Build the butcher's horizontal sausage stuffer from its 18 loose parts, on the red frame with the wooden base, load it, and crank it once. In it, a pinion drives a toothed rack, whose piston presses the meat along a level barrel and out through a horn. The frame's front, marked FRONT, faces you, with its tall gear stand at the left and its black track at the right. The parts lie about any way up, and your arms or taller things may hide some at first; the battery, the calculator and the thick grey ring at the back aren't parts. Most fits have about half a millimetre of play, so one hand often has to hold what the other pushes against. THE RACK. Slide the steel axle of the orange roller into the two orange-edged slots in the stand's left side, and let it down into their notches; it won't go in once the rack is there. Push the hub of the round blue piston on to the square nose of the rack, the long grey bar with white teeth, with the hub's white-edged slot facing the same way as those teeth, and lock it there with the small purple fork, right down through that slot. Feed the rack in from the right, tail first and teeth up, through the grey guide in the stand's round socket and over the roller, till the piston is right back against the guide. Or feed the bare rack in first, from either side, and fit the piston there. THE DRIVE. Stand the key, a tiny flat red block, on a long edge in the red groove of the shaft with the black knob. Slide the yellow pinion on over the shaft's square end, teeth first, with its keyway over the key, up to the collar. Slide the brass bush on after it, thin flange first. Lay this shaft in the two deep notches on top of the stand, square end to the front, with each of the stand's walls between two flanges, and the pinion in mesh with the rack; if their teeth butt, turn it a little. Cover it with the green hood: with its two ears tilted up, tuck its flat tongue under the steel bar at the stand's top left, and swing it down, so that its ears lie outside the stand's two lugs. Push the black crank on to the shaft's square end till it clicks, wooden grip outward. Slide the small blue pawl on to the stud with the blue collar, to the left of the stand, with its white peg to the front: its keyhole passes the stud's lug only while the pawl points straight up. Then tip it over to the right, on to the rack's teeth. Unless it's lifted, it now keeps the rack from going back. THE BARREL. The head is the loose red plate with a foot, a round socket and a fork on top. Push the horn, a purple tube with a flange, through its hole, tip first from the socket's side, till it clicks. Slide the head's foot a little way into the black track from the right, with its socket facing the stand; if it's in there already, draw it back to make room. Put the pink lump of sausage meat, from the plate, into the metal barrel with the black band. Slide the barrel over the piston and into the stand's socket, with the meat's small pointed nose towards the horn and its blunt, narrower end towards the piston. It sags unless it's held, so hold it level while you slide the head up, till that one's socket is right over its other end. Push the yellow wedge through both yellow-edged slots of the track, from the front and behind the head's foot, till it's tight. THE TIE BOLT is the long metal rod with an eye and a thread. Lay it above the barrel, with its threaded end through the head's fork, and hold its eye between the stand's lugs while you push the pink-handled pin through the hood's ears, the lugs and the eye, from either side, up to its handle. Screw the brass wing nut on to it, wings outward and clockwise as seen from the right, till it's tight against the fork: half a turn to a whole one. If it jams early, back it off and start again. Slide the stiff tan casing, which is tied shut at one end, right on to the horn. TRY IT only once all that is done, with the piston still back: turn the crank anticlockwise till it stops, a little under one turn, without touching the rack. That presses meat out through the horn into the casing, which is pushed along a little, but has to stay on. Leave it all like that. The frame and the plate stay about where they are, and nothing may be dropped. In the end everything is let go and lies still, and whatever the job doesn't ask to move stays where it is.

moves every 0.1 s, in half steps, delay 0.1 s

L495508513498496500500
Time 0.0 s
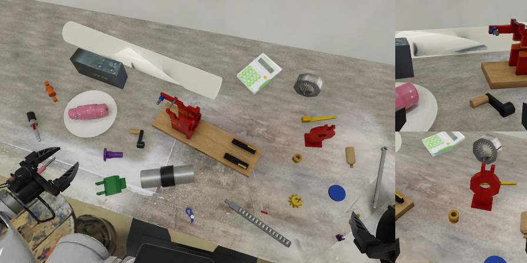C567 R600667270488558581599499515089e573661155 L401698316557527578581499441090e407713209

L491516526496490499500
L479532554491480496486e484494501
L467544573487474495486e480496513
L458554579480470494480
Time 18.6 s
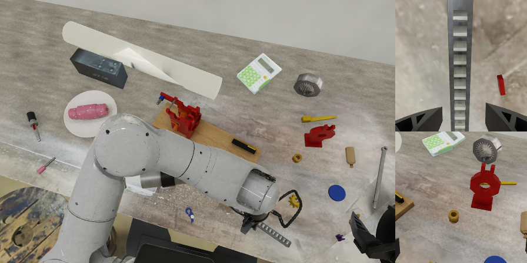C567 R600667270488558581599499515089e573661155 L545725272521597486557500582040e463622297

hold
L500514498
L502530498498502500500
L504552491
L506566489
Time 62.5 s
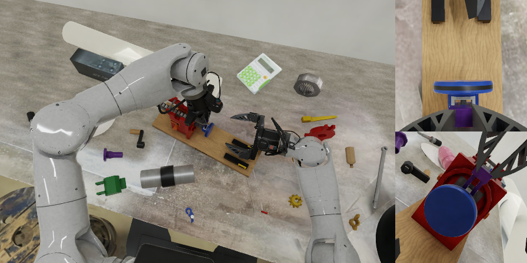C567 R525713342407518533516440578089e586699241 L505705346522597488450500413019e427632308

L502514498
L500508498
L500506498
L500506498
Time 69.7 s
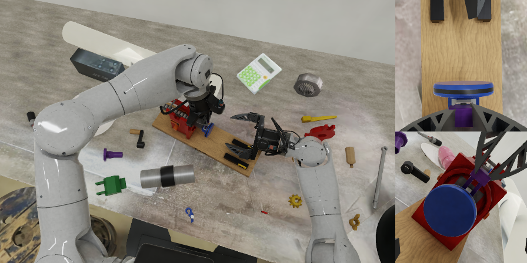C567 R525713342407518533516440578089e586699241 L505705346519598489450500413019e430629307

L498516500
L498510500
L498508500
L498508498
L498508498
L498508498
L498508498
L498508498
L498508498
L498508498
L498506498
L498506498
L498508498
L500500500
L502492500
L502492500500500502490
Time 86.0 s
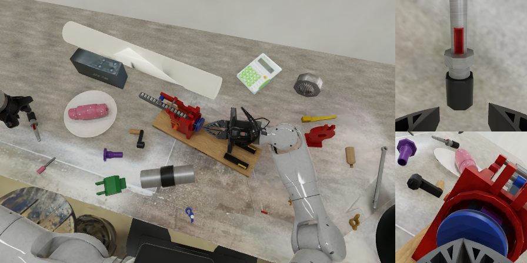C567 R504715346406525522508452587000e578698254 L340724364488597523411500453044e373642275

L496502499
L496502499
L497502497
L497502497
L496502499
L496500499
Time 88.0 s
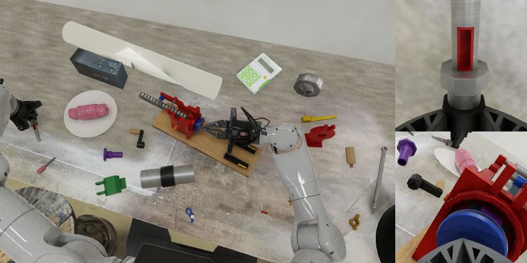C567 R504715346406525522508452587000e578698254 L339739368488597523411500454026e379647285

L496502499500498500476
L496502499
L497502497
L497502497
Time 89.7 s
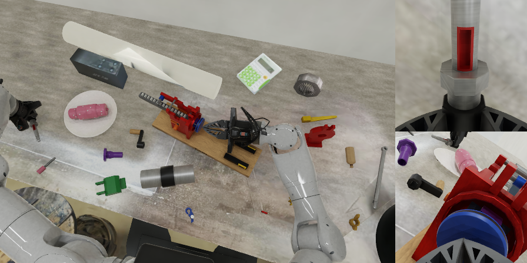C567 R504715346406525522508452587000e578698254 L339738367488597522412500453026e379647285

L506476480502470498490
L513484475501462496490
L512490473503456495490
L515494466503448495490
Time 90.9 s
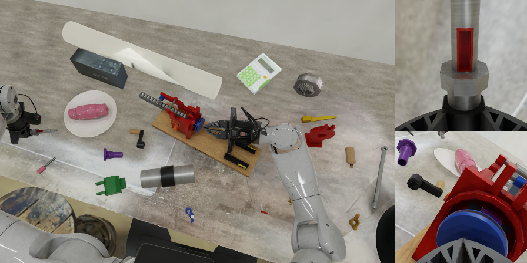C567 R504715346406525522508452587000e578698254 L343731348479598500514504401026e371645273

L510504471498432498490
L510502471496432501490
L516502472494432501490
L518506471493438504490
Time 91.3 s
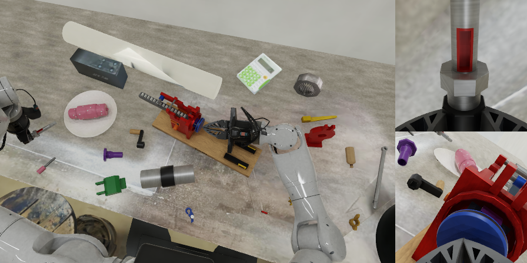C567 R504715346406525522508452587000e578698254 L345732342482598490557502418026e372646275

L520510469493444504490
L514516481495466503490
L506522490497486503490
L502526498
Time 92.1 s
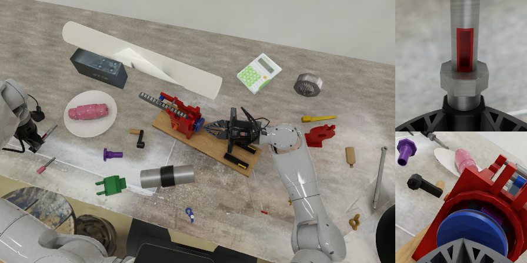C567 R504715346406525522508452587000e578698254 L349739336486597478585500447026e375648279

hold
L498500500502500500517
L498500500502500500517
L500498500500500500513
L501498504
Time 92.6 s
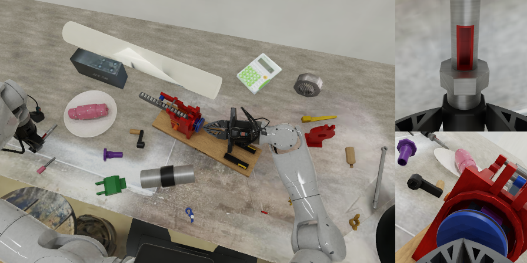C567 R504715346406525522508452587000e578698254 L348739336486597478585500447040e374648279

L501498504
hold
hold
L505484503
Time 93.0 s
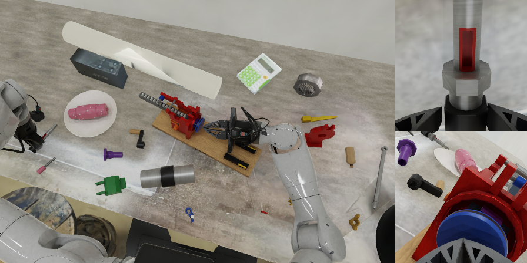C567 R504715346406525522508452587000e578698254 L348739336486597478585500447041e375648279

L506466507
L510452506505502493500
L511446502507504486500
L510458488514508472500
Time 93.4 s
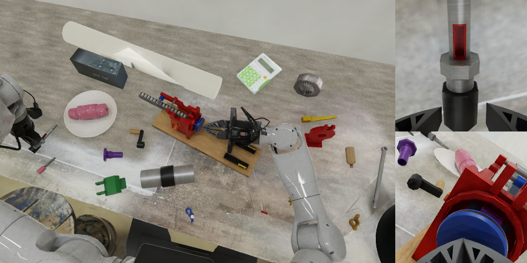C567 R504715346406525522508452587000e578698254 L350733337487597478584499446041e374646278

L512472479521512463500
L512482479524508462500e463538424
L516484488526506461500e475534442
L515488503524504462500
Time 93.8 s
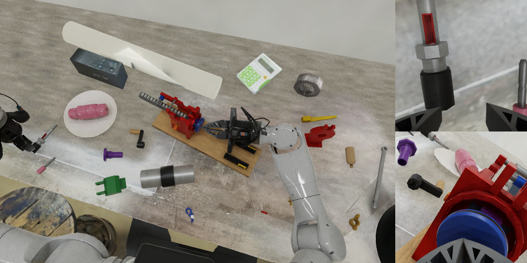C567 R504715346406525522508452587000e578698254 L351727333507599489578488439041e367650265

L506488511516498478500
L501492506505498495500
L502496502
hold
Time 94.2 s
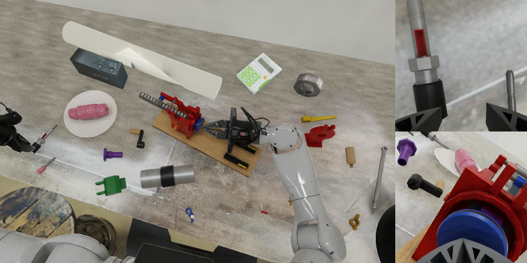C567 R504715346406525522508452587000e578698254 L353726333523597499575481436041e366653261

L502498502
hold
hold
hold
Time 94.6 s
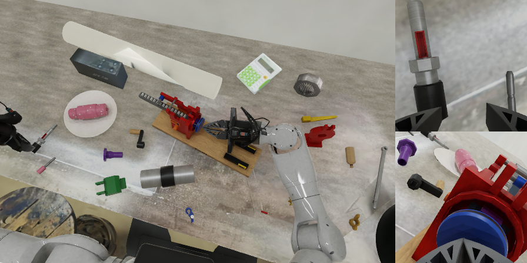C567 R504715346406525522508452587000e578698254 L353726333523597499575482436041e366653261

hold
L500500502507500494506
L497502507512500491506
L498500500509498494500
L498502498513498493500
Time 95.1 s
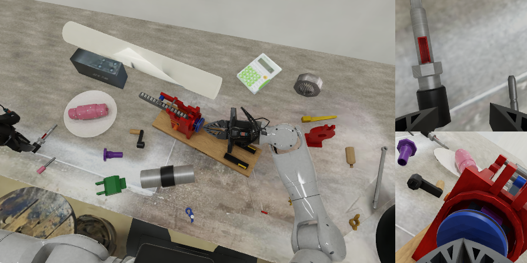C567 R504715346406525522508452587000e578698254 L353726334527596503574482435046e365656259

L496502499518498488500e492528465
L490510490521496485500
L487514487519496486500
L490506494523496485500e495526458
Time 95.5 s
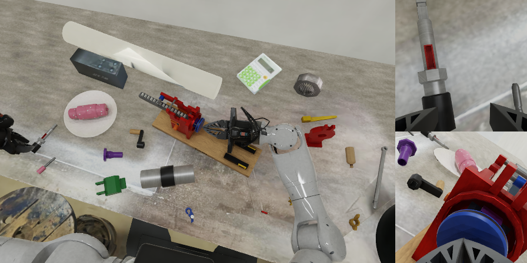C567 R504715346406525522508452587000e578698254 L352726335533593514573484434046e364661254

L489502498527492484500e496522456
L480510484528488486500
L479510480532486485500
L478508482534480486500
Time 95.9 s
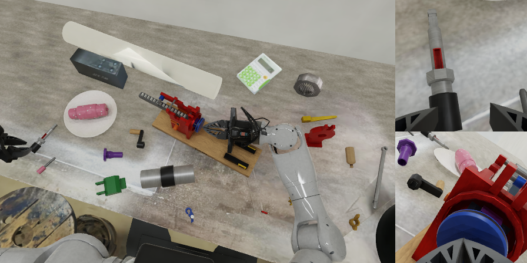C567 R504715346406525522508452587000e578698254 L350727333543583536575490435046e364668243

L476506483533476491500e513538419
L479506486526480496500e511520430
L479514480513484503500
L492506490507490503500
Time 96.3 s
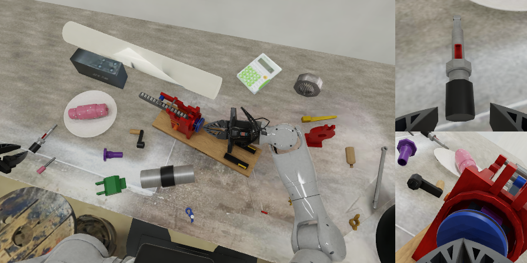C567 R504715346406525522508452587000e578698254 L345728331539571558583499445046e367676230

L497502495
hold
hold
hold
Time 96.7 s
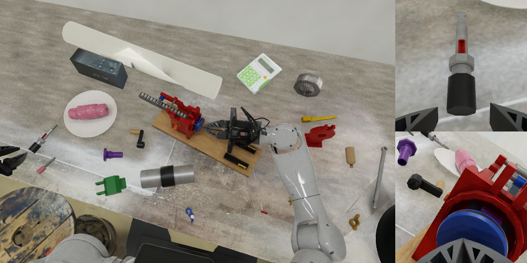C567 R504715346406525522508452587000e578698254 L345728330538570560585500447046e368678227

L502512508
L508522517
L521536530502504500500
L527544541
L524538536
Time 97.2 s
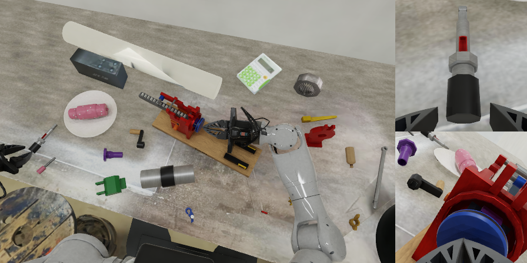C567 R504715346406525522508452587000e578698254 L347734334537570560585501447046e368679229

L519526531e496496521
L510512518500500500460e497492513
L503504505498500500460
L500502500500500500468
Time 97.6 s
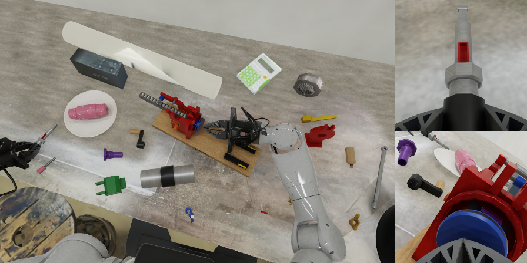C567 R504715346406525522508452587000e578698254 L350739339538570560584501446029e367679233

L500502500500500500476
L500502500500500500476
L500502498500500500476
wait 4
R515498495497502497514 L500486500
R528496490497504495506 L500470500
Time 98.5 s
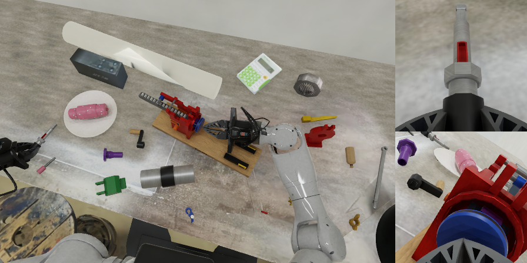C567 R504715346406526522508452587001e579698253 L350739338538570560584501446026e367679233

R556492477494510491505 L502460502
R576492465491514486500 L502460502
R592488451488516482509 L502476502
R594488443486516481508 L502490502
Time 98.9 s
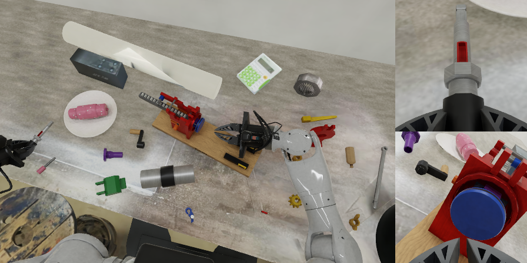C567 R517714341410535528511457590008e587694245 L350732338538570561585501447026e367677232

R592494433483516479511
R586496426481516478508 L502496502
R578502417481516478512e553426413
R573506412479516478508e546416412
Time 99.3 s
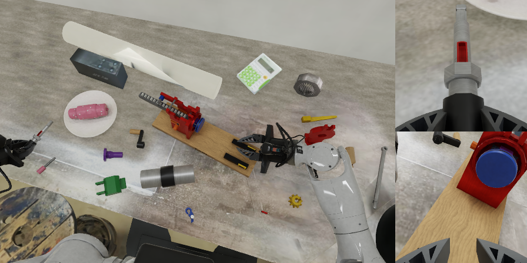C567 R535712327420551532516467593022e599684229 L350732338538570561584501446026e367677232

R567518405476516476511
R561520405476516476507
R556524402475516479505
R552528401475516479500
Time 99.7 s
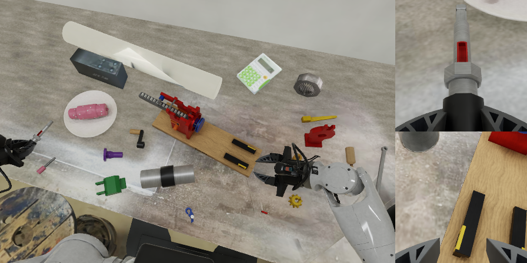C567 R548715308433567531523479595034e605666211 L350732338538570560584501446026e367677232

R547534398473516479500
R542538395473514479500
R538540402475514481500
R533538409476514485500
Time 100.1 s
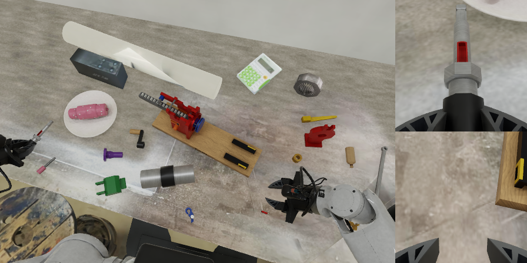C567 R556721291445579526531491595035e604647200 L350732338538570560584501446026e367677232

R522528432483510489500
R514520454488508492500
R506510478493504497500
R503504493
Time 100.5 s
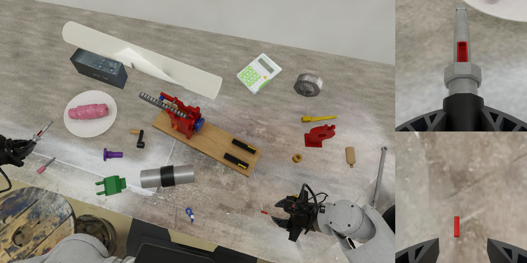C567 R561727276454586519538500593035e600636194 L350732338538570560584501446026e367677232

hold
hold
R492516500
R486528501
R473546506
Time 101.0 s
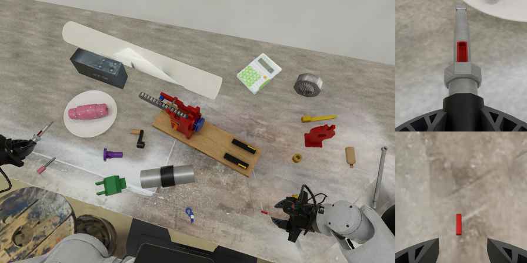C567 R560729276454587519538500592035e601637195 L350732338538570560584501446026e367677232

R465560510
R467552507
R475538506
R489520505500502500465
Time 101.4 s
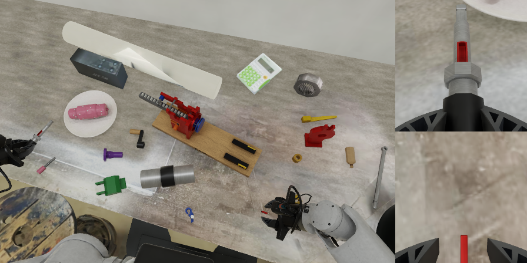C567 R555739278454587519538500593035e603644199 L350732338538570560584501446026e367677232

R496506501500502500465
R500500500500500500479
hold
hold
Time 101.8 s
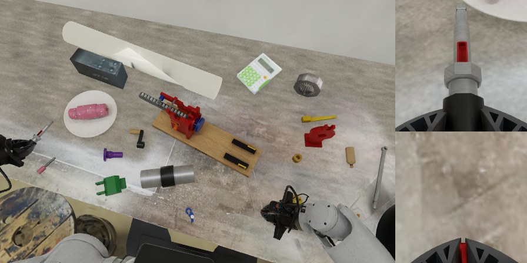C567 R554740278454587519538500592004e604646200 L350732338538570560584501446026e367677232

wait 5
R500482500 L515492503498506498490
R500466500 L530482506497510497490
R496444517504500501497 L560464512495518497490
R491432533507498503497 L585454512495526495490
R480422560509496504497 L603446510497532495490
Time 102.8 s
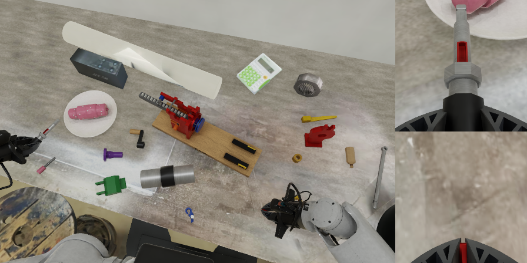C567 R553734279453586519538501592004e603644199 L356728339543571556580498441026e366675233

R470416580512494508497 L605448504497532497490e489462517
R460412589514492509497 L609448501499532496490e490460510
R458412587512492510497 L609456493500532498490
R451410584511492512497 L612458488502532498490
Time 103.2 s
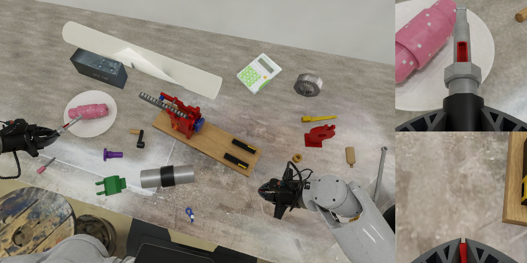C567 R547716294448583522534496594004e605658207 L381715340559569542562494422026e364669237

R447408583511490512497 L612456488505530497490
R441408578510490510497 L614456487507530496490e496474511
R439412575508490510497e483512608 L614454487508530498490e495468515
R435414569508488507497e480484607 L613464484507530503490
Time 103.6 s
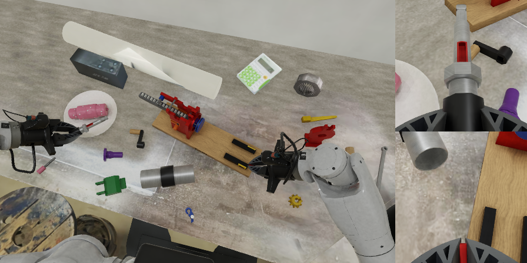C567 R537699310441577523528493596004e603673227 L404706338568566531544496410026e364666239

R436418565507490503497 L613464484508528500490
R427420559506490501496 L612460488510528500490
R422422556506490501496 L612458490512528499490
R412426548507492494496e461432586 L615460491513528501490
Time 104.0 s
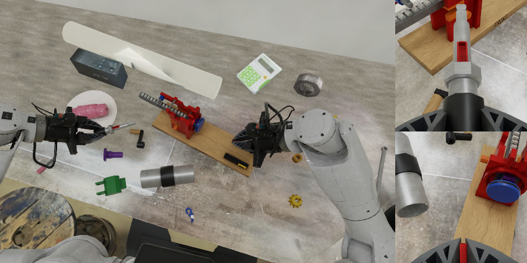C567 R523682323438575522521489597004e597669248 L428698335573565520525502403026e363662245

R407432543508494488496e458414579 L615460491513528503490e506462554
R412456529512502479496 L616460495515528503490e510460563
R414476521513508475496 L618468495513530503490
R433496504509510477496 L616468499513528505490
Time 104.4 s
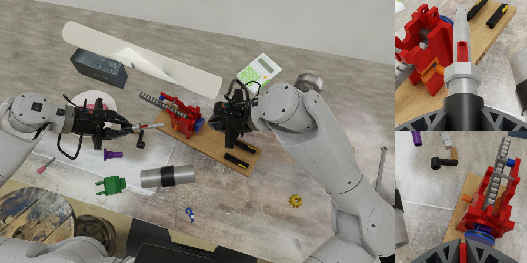C567 R508671330444578526519482597004e589657262 L448690334575564513508511401026e364656254

R452508498508512480496e488358484 L617460503516528507490
R492516500504512483496e496394474 L610458509516528507490
R506512501502506489496e499446484 L606460516517526504490
R507504503 L577470516513518503490
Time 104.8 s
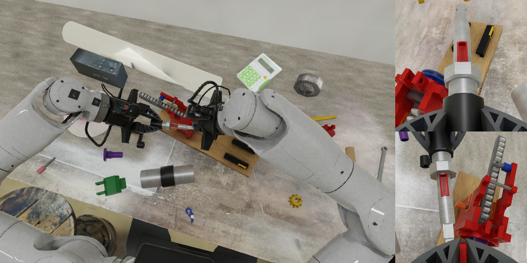C567 R497671331456583533523475594004e585637263 L474682335574567504485521403026e371648273

R504500501 L553478509509512504490e533492548
L524486507504506501490e516502525
Re501486494 L509500502
Re501486494 L499502504
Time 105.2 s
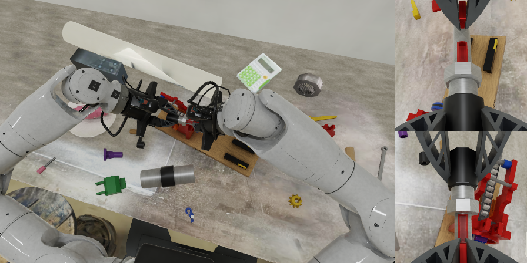C567 R498672331456584533523475594004e585635263 L483678336573568502477527406026e377645282

R504500501
hold
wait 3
R489504506
R478510511
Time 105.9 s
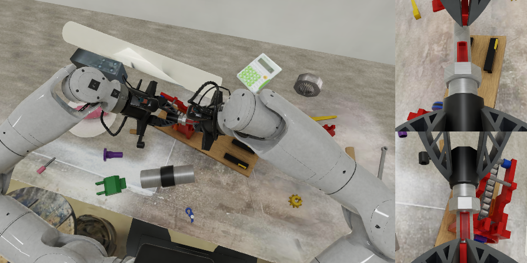C567 R498672331457584533523474594004e585634262 L483679337573568502478526406026e377645282

R472514510
R472514510500498500496e481478508
R483508506e488476501
R501504504
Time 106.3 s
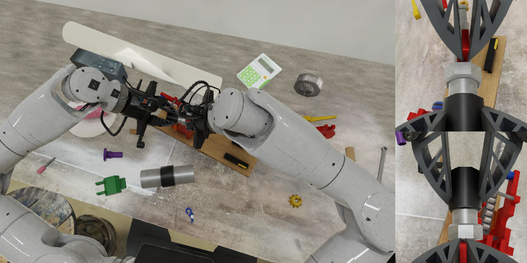C567 R492674333456583533522474594004e582632265 L483679337573568501478526406026e377645282

hold
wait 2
R500498502500500502496
R502498502501500506496
hold
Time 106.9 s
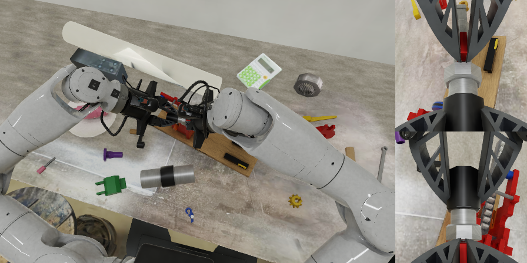C567 R493674333456583534522474594004e582631264 L483679337573568501478526406026e377645282

Re501488494
R498508498e497482495
R503514503
R500512500
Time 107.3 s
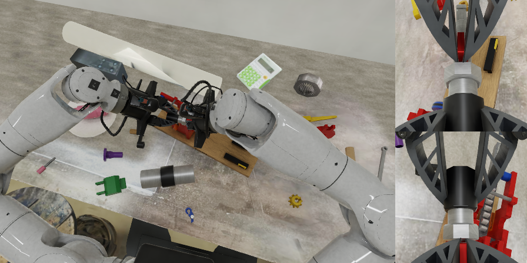C567 R493675334454582534523474594004e582630263 L483679337573568501478526406026e377645282

R500506500
R500506498
R500506498
R500506498
R500506498
R500506498
R500504498
R500504498
R500504498
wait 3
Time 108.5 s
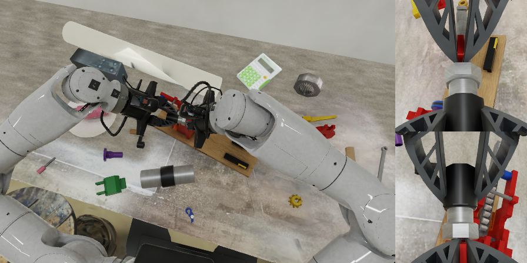C567 R493675334454582534523474594004e582630263 L483679337573568501478526406026e377645282

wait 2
R500496500
R500490500
R500490500
R500492502e497472486
R500492502e497474486
R500492502
